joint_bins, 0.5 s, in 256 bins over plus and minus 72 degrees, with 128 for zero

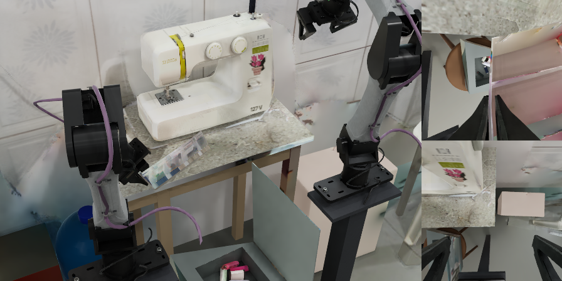R joints -14 74 90 -79 -6 -12, 272 -346 315, 47 0 -89, -1 -100 0, 90. L joints -15 74 38 -47 28 -24, 182 171 88, -1 -49 -87, 14 -87 48, 7. Camera -711 441 903, 71 -35 -61, -44 -90 0

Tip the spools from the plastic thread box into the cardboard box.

128 128 128 128 128 128 255 145 130 117 179 113 155 0
